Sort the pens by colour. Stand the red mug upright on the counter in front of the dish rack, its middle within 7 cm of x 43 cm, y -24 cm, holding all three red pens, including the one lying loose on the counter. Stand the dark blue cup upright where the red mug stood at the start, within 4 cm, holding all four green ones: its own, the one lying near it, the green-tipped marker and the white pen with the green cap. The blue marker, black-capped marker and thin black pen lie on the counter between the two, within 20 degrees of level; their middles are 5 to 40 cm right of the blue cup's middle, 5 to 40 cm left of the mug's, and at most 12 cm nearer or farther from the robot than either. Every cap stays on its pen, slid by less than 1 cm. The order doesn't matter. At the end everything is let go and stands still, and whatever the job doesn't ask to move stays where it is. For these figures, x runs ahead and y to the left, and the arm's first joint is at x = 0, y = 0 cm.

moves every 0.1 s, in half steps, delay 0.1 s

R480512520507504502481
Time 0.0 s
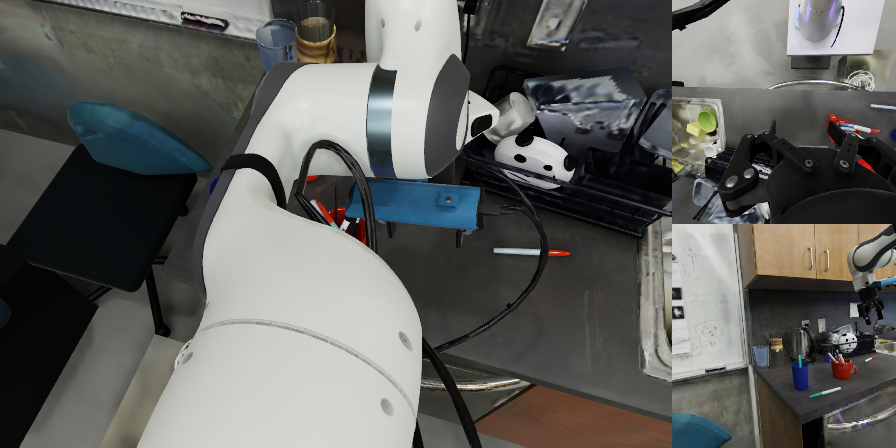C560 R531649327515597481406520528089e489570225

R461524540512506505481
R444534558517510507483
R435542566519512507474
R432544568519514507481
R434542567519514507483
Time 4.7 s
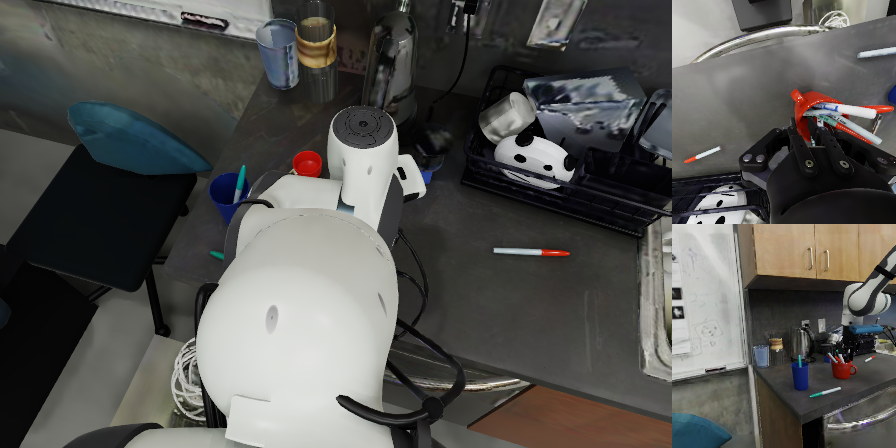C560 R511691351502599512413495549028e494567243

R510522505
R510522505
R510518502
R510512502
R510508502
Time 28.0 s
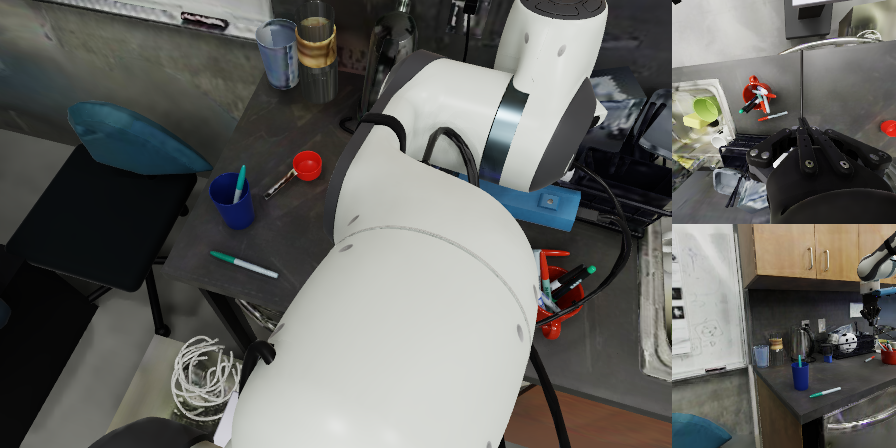C560 R558653341510600499409509539004e494567237

R408516493490496509497
R427512496494496505497
R424516496491496505497
R419520497490496506497
R411524496488496508497
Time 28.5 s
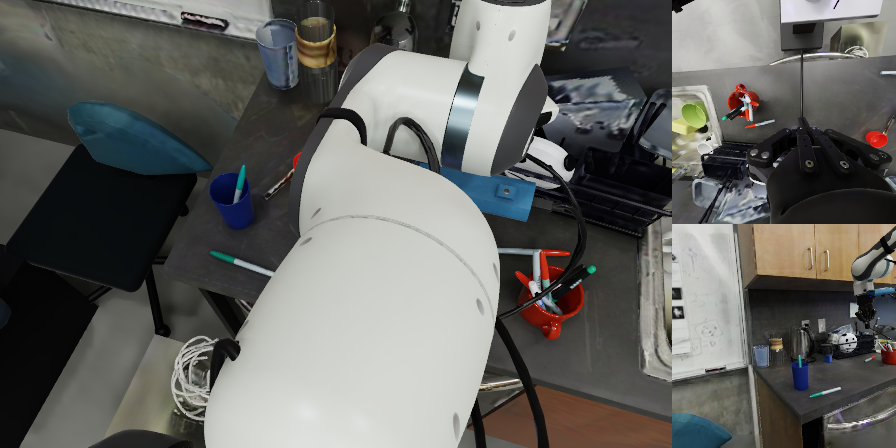C560 R545655341506600492407508536004e494567238

R413538505487496509497
R417554512485496510497
R438554515487496509497
R454568520482496510497
R464578526481496512497
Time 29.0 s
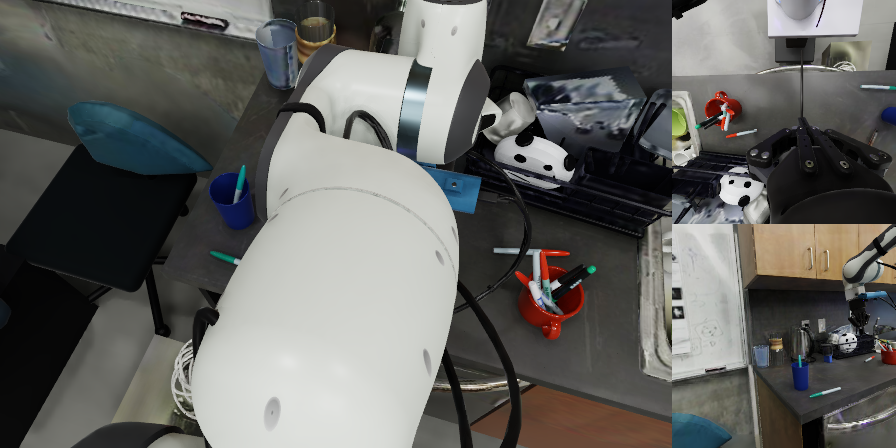C560 R530661342501599484406506532004e495567241

R477562526487498509497
R485568535487498509497
R492572542487498509497
R495572545488496508497
R499582549488496508497
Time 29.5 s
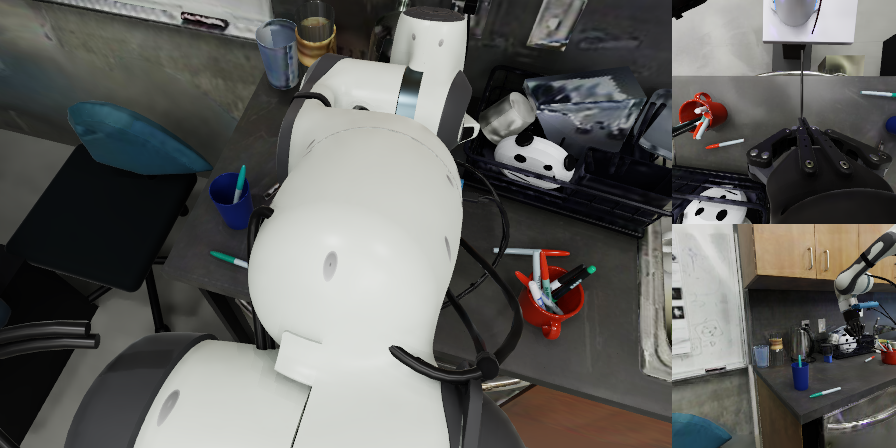C560 R526675345496596472405504529004e500567255

R501590555488496508497
R503588554488494508497
R505592554488494508497
R505594554488492508497
R507590550490492509497
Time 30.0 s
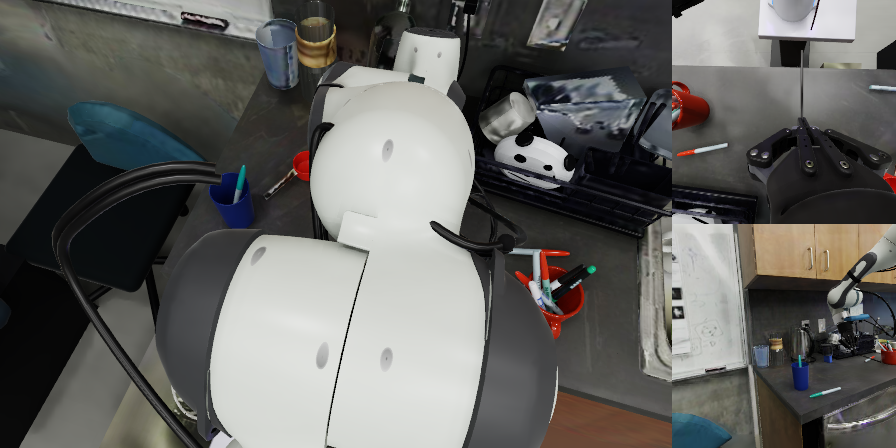C560 R526688350491593464404502528004e505570270

R506566540494492505497
R508556533497494503497
R507548526
R506544522
R507536517504494499497
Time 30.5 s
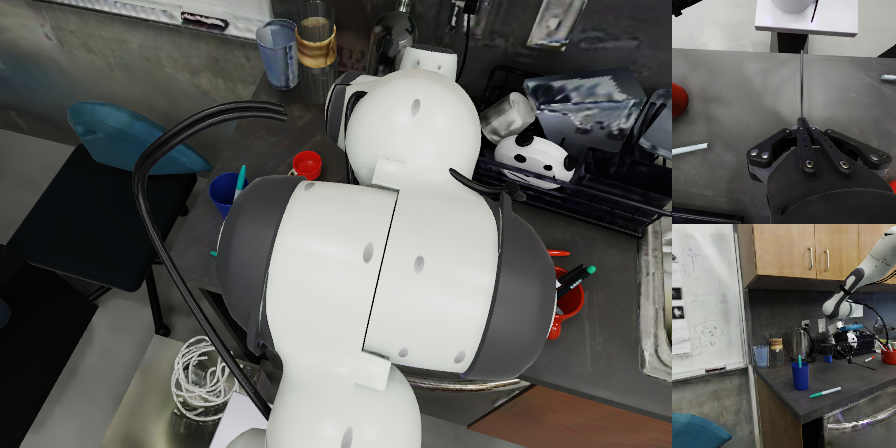C560 R526700355488590459404500527004e510575283

R508532515504494499497
R508530512504494499497
R506528510504496499497
R506528510503496497497
R508528509503496497497
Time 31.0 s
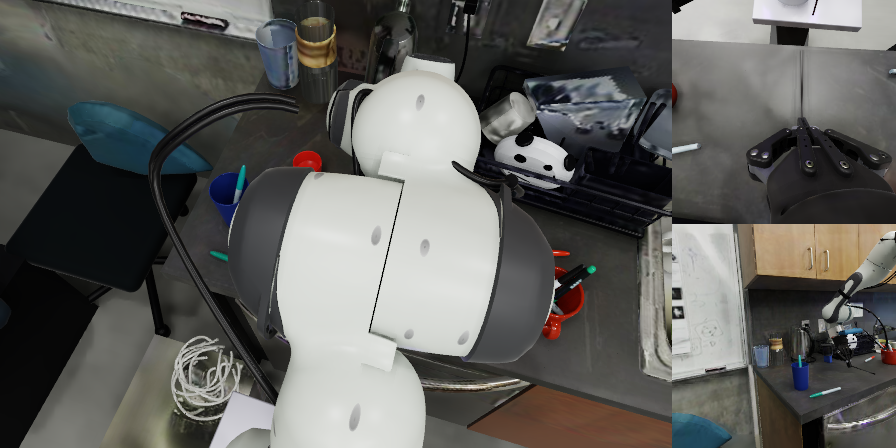C560 R526705356488590459404499527004e511577286

R508528509503496497497
R508526509504496496497
R508520509504496496497
R509514508504496496497
R508510506504496496497
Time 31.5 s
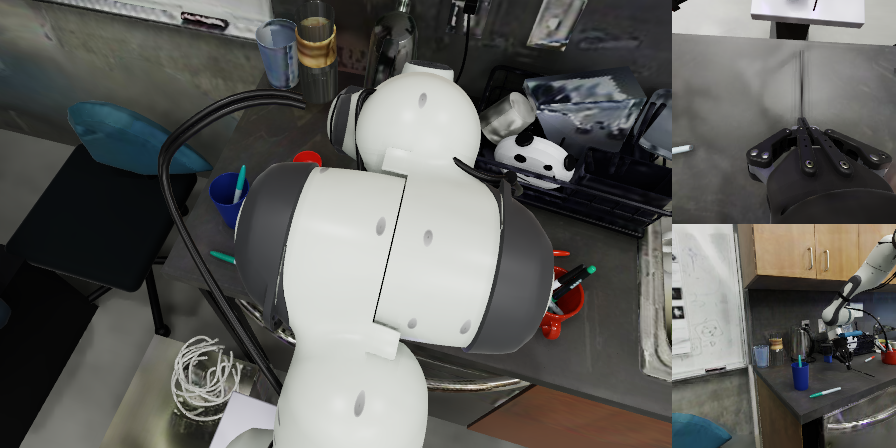C560 R526708356487590459404499527004e512578288

R508508506504496496497
R508508506504496496497
R508508503503496497497
R506506500
R504504496
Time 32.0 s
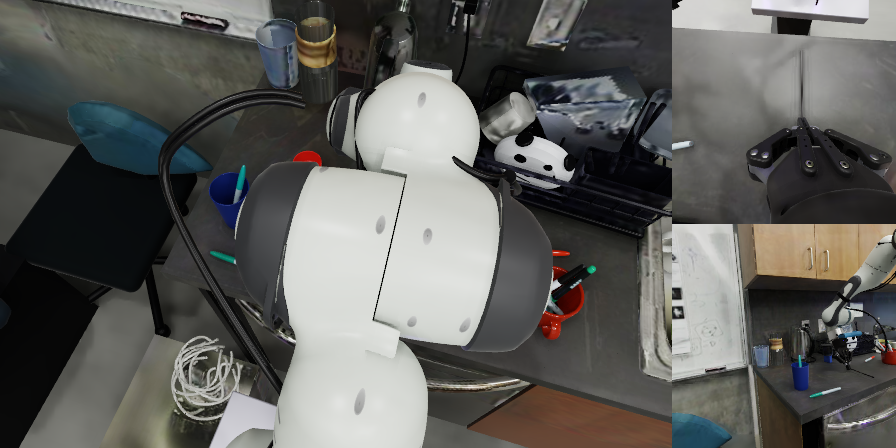C560 R526708357489591460403500526004e512578288

R502502496
R502500496
hold
hold
hold
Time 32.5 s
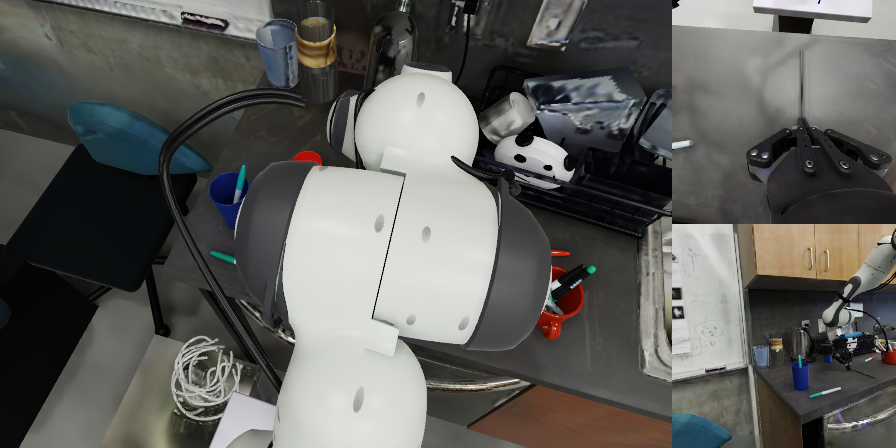C560 R527709357489591460403500525004e511579288

hold
hold
R499498499500500500514
R499498499500500500512
R499498499500500500512
hold
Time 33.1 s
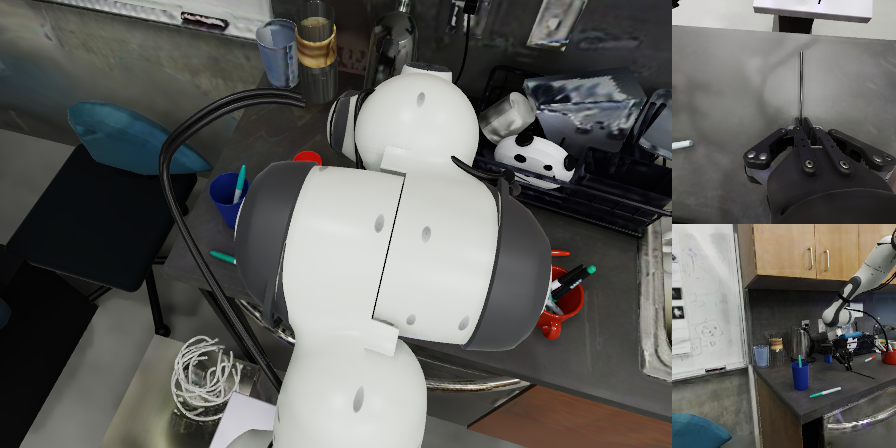C560 R527709357489591460403500525015e511578288

hold
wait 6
R500466500
R499432501
R481404503503498500500
R463388506504498499500
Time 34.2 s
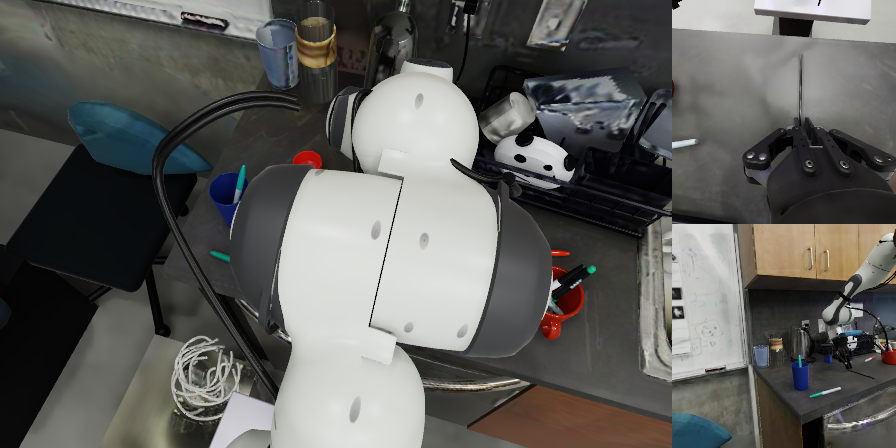C560 R527704357490592461403500525016e510576284

R427392514511494498500
R397402520517494498500
R387422518517496498500
R392438511517498498500
R402450510517498498500
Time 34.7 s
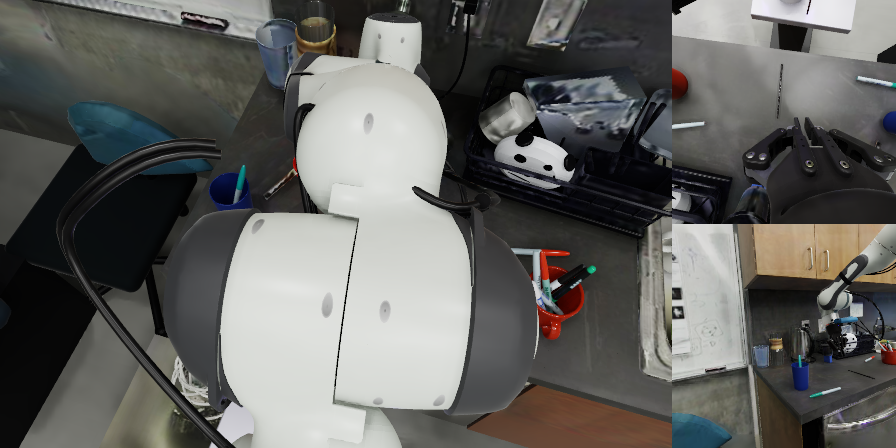C560 R511686362495595470402500518016e503571274

R436470506513502499500
R437476511513502499500
R433476515513502499500
R417472521516502499500
R431478516511502501500
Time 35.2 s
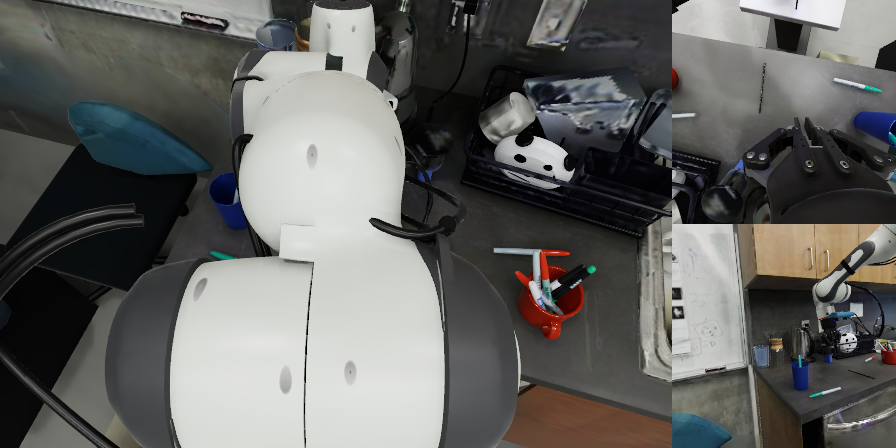C560 R499680364498598479401501514016e499569266

R427474514514502501500
R424472517514502501500
R415468519516502499500
R433476515513502499500
R428476516513502499500
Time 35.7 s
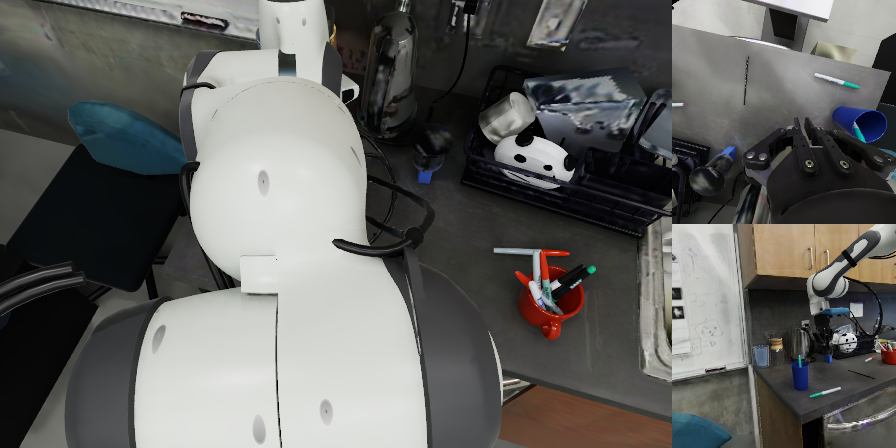C560 R487675366500599486401501512016e496568263

R425474518514502501500
R415472522516500499500
R434478516511502501500
R430478517513500499510
R428478521514500498510
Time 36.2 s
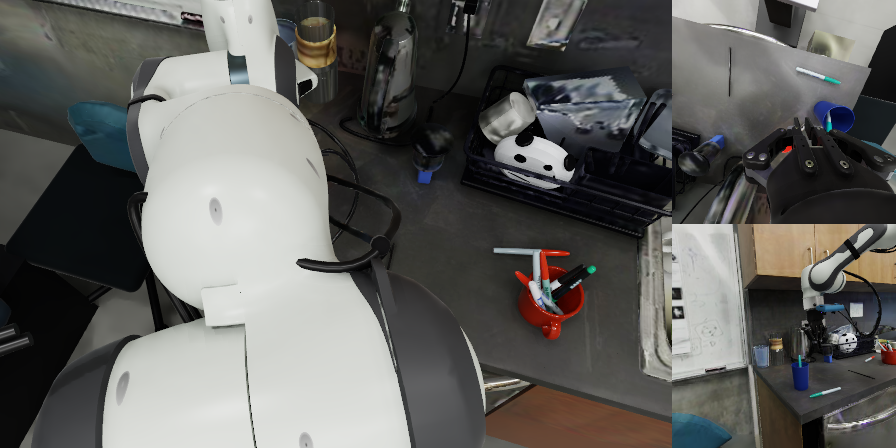C560 R472670369501600496400502508018e494568259

R421478525514500498508
R434482522511500498500
R442484522510500499514
R452484524510502499514
R456486526509502498514
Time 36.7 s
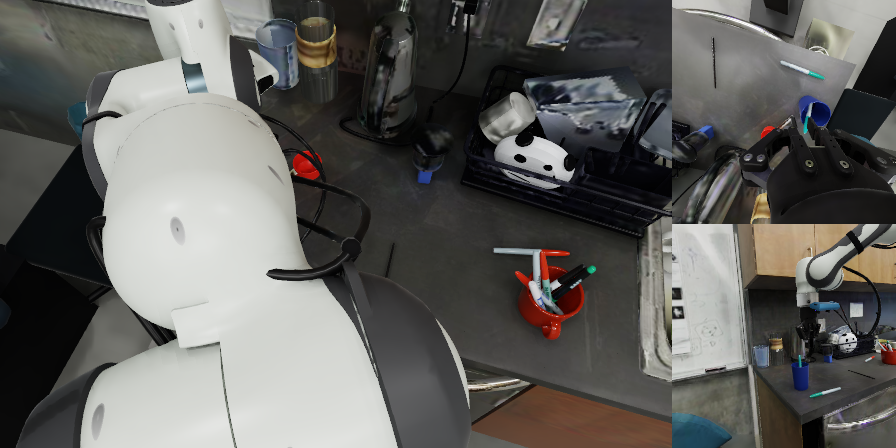C560 R460667371502600504400502506034e492567258

R459488523507502499506
R461490522506502500500
R466492522
R472492522504504499500
R472494522
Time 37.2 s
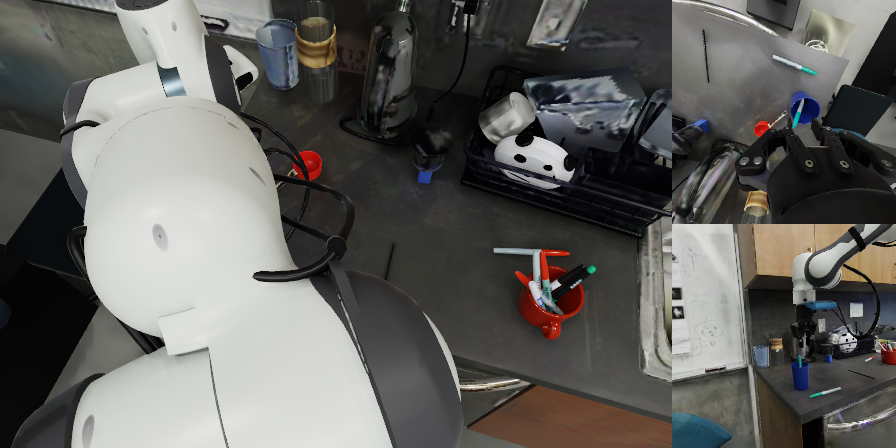C560 R455665372503600508400502505040e491567257

R472496522503502500500
R470496521
R476498521
R482500522
R486502520
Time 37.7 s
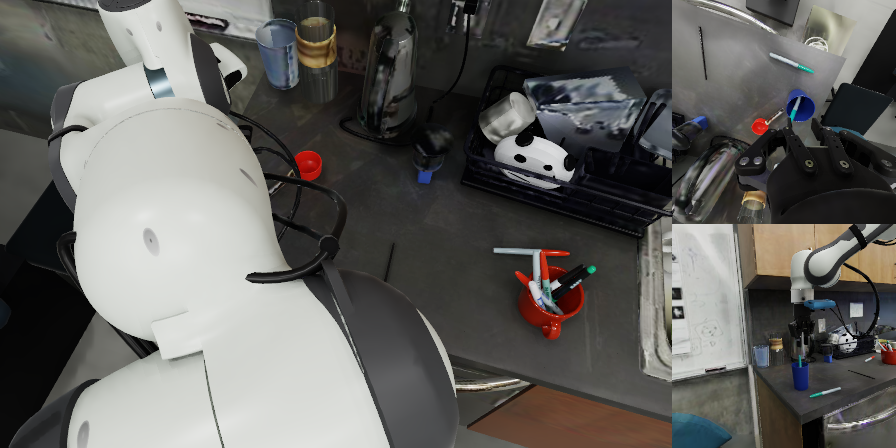C560 R452664372504599510400503504040e491568257

R486502520
R486502520
R489504518
R492504512
R498502507
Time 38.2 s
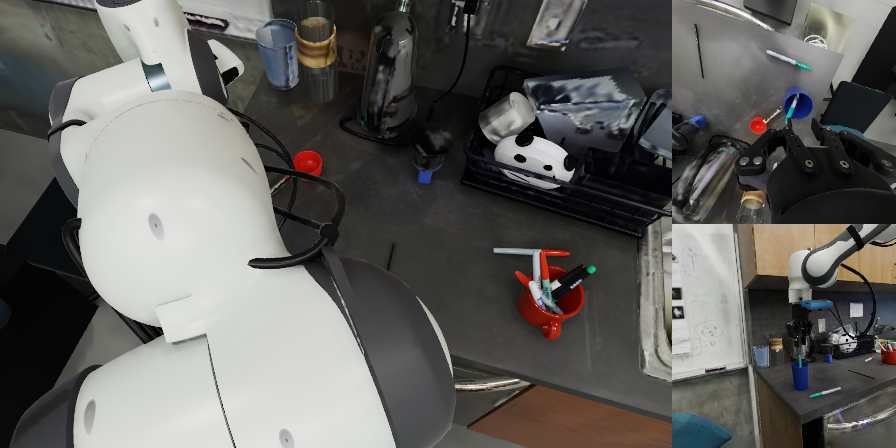C560 R450665375503599510400502505040e491568260

hold
R503496497
R505496493
R505496493
R506498492
R505498493
R505496493
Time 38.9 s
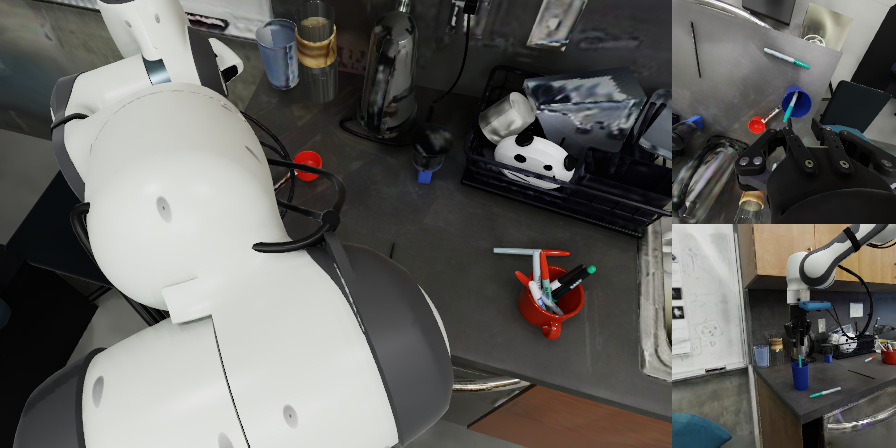C560 R450665375503600510400502506040e491568261

R503496495
R503496495
R503498497
hold
hold
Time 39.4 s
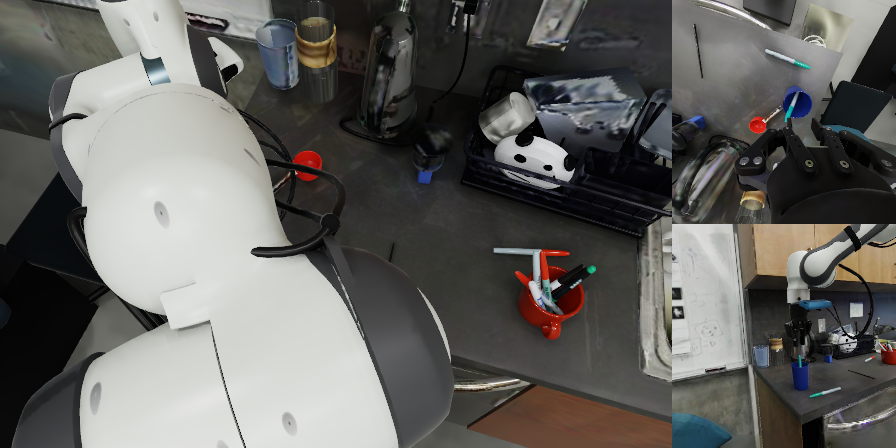C560 R450664375503599510400503506040e491568261

R501504499
R500504497
R500504497
hold
hold
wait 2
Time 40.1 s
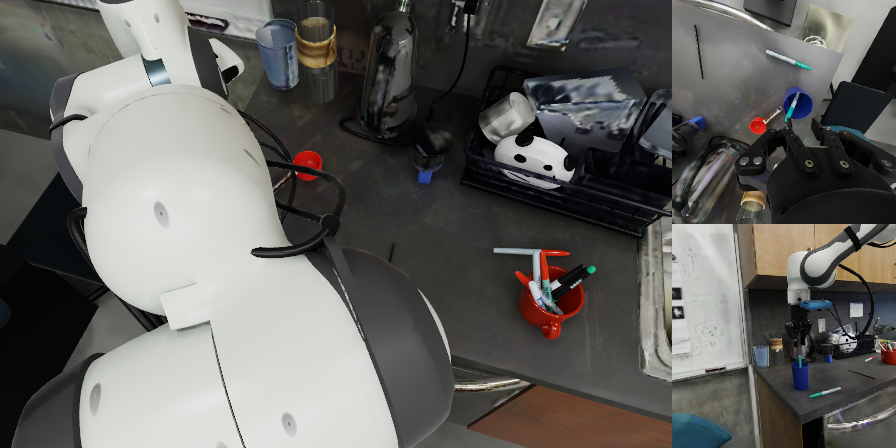C560 R451665375503600509400503506040e491568261

hold
R473514500502500496490
R449530497502500493490
R442536498500500492492
R439556504500500494495
R447570513500500494495
R465580521501500499495
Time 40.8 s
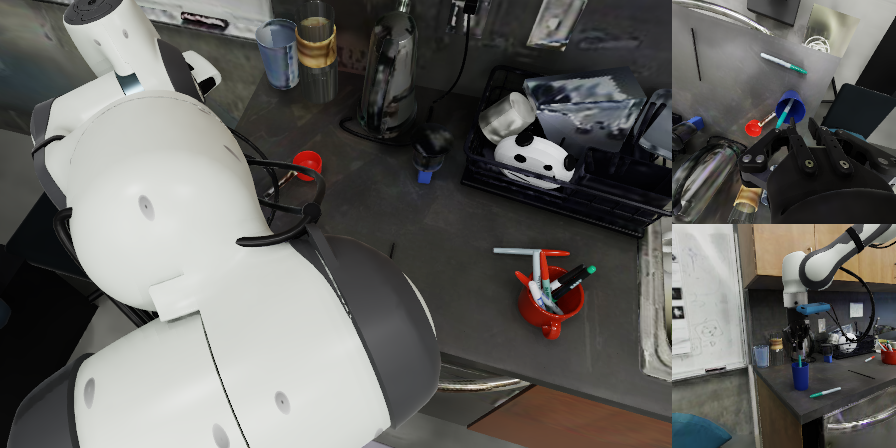C560 R444670372509599510400509504026e490569264

R477584523
R487576522
R492554518
R493544517
R495536515
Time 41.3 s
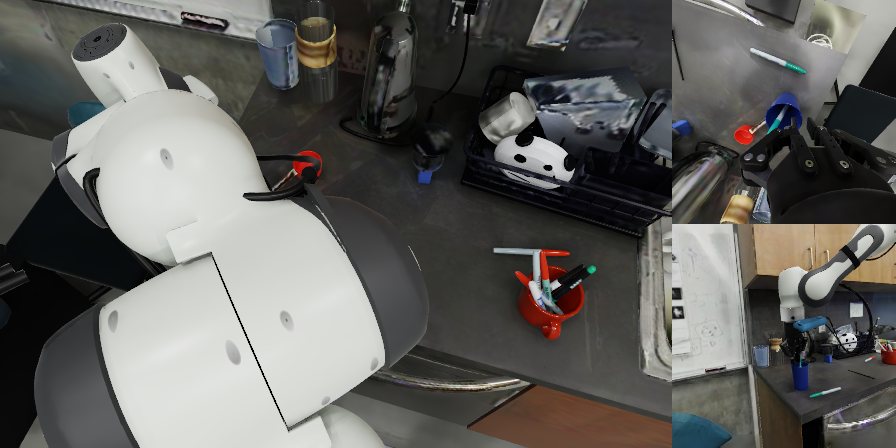C560 R442681373509599510400509504025e490570271

R495534515
R496534514
R496534514
R496532514
R496532514
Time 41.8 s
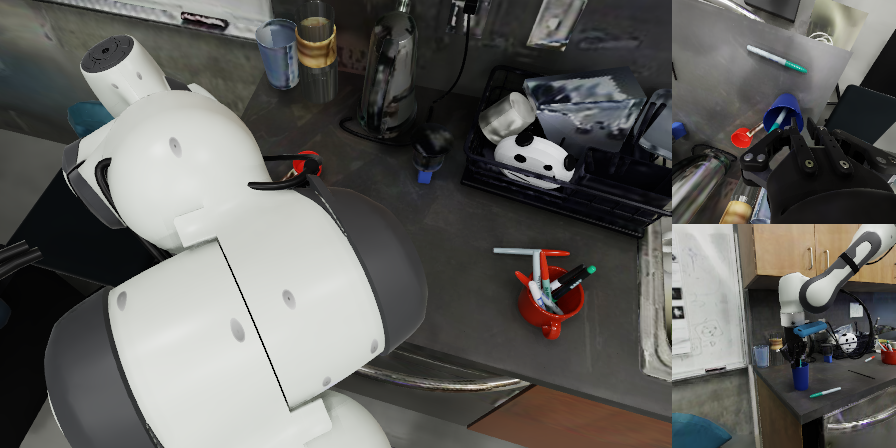C560 R442685374509599510400509504025e490571273

R495530515
R495526515
R494520514
R495514512
R494512511
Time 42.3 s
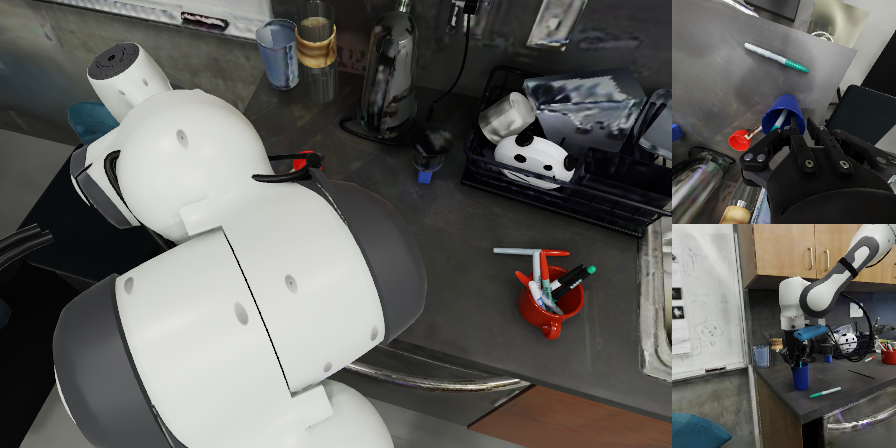C560 R442688374509599510400509504025e490572275

R494510511
R495510510
R495508507
R494504505
R496500504
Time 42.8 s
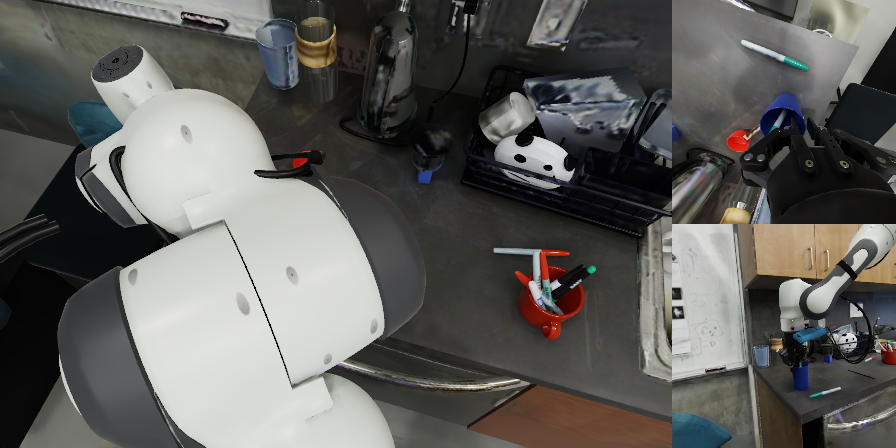C560 R442690375509599510400508505025e490572276

R496496504
R497496503
R500496503
hold
hold
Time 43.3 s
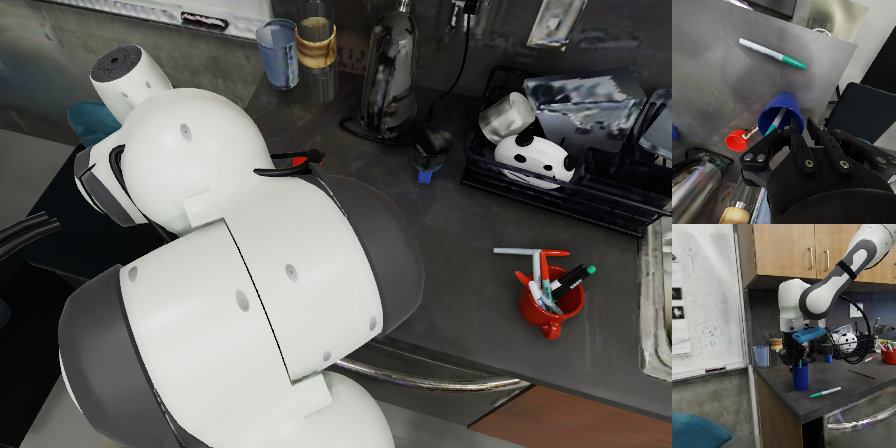C560 R441689376508599511400508505025e490572276

hold
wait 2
R500500497499500499475
R501500499499500499475
R501500499499500499478
R500500497499500499488
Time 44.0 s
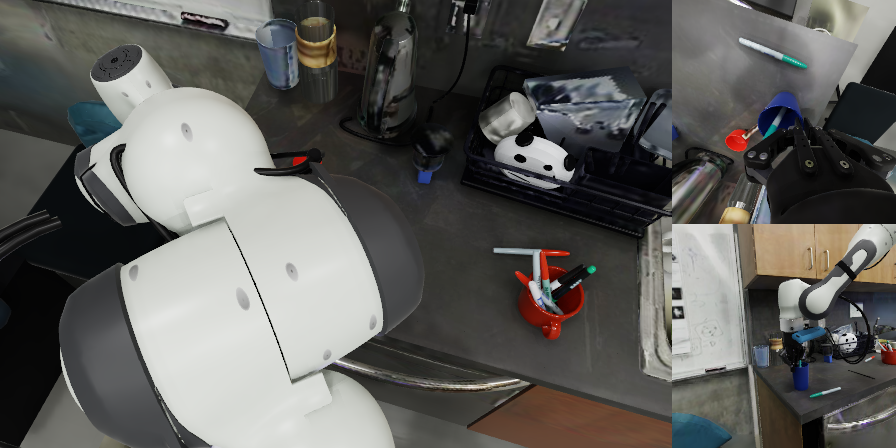C560 R442689376509599511400508505006e490572277

R500500497497500500495
R500500497499500499495
R499500499500500500495
hold
hold
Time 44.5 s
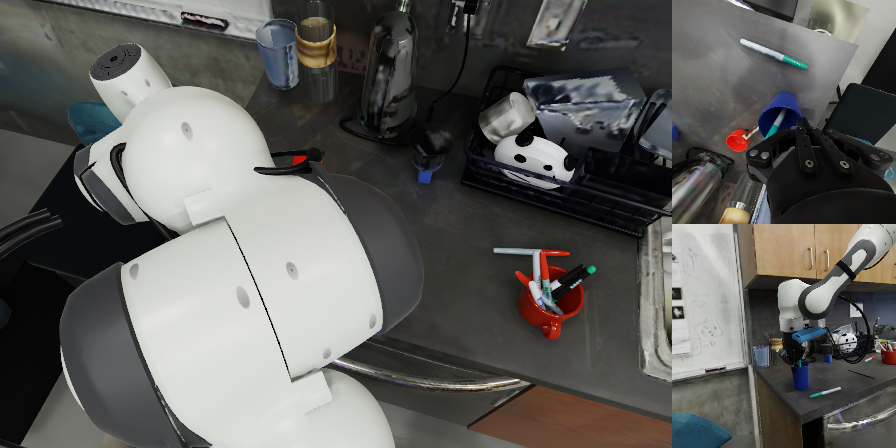C560 R442689376509599510400509505006e490572276

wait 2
R499482499
R499464499
R500448500
R500434497
R502446493
R501462489
R502478487
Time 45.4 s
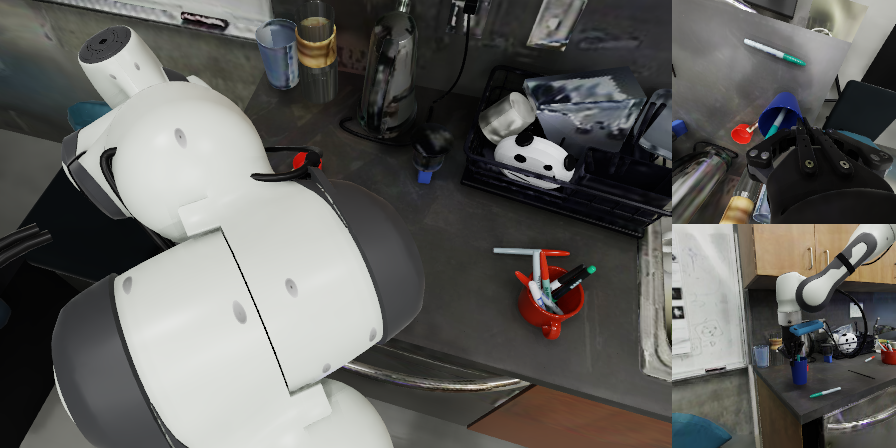C560 R441682377510599511401509506006e490572275

R501488489
R502490490
R502490490
R503490492
R505492493
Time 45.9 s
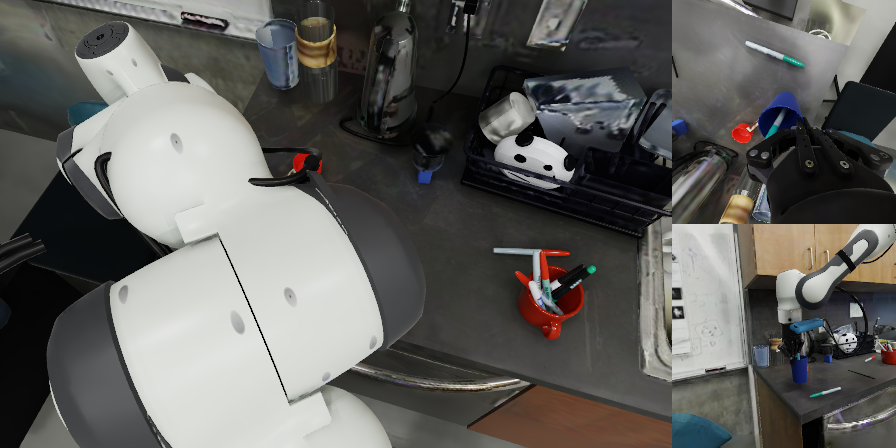C560 R441681376509599510401509505006e490571273

R506496495
R504500496
R506504498
R503504497
hold
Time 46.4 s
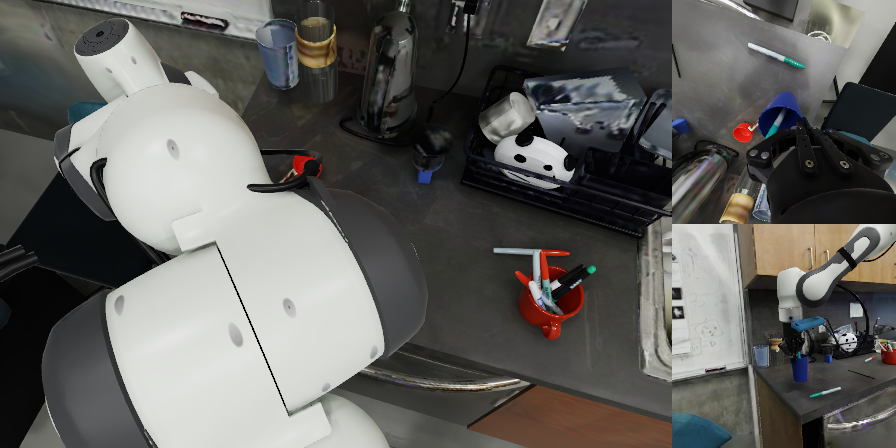C560 R442680376509599510400509505006e490571272

hold
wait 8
R527500494
R556502485
R581500476
R597498470
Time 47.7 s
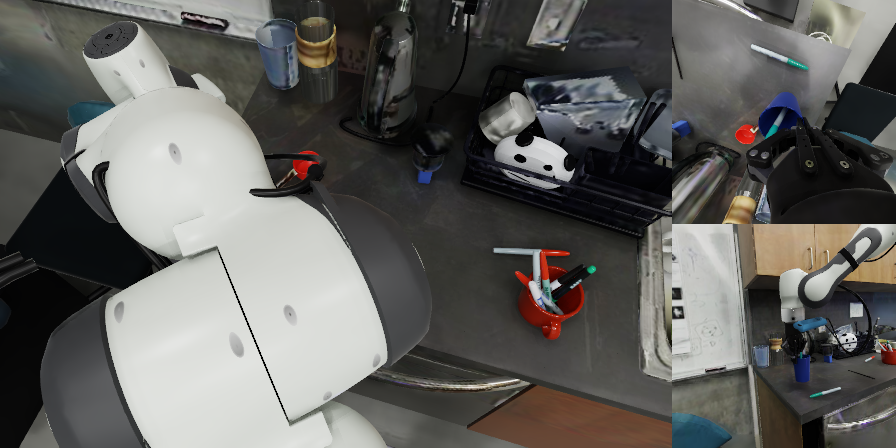C560 R447681374508599510400508505006e490570269

R601494466
R598494466500500497495
R597494464
R595494466
R593496466
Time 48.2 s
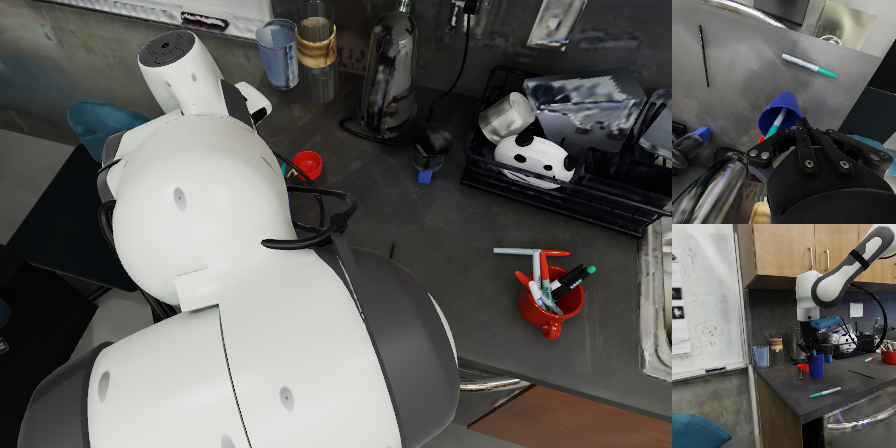C560 R465681369510599509401509506006e492568260

R594496467
R594496467
R591494467
R591496467
R585498469501498499495
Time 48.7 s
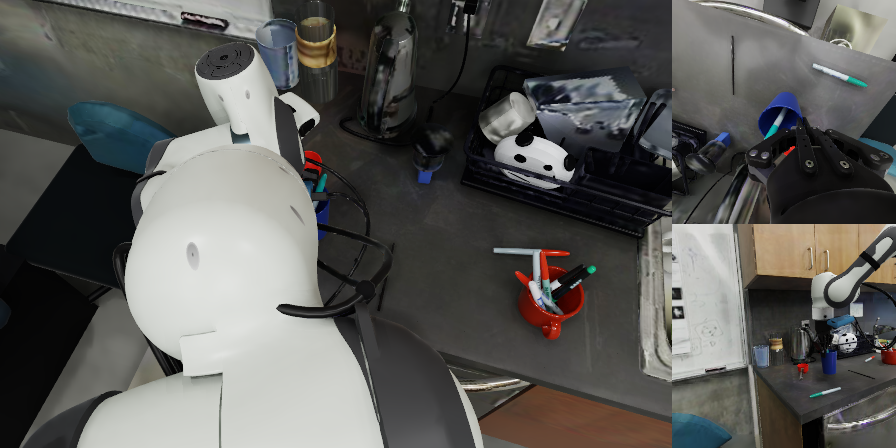C560 R483681364510599509401509506006e493567251

R575500473
R555500480
R536510486
R525518491
R517522495
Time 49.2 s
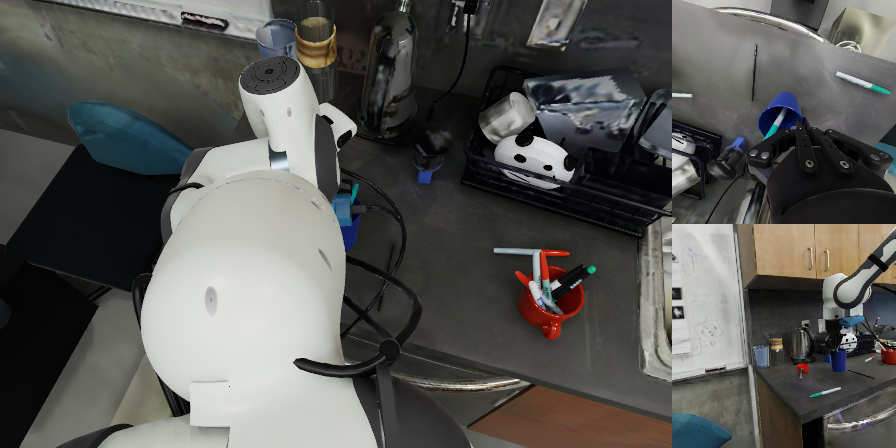C560 R494682359510599509401510507006e493567246

R511524501
R508522503
R504522507
R502522509
R502524509
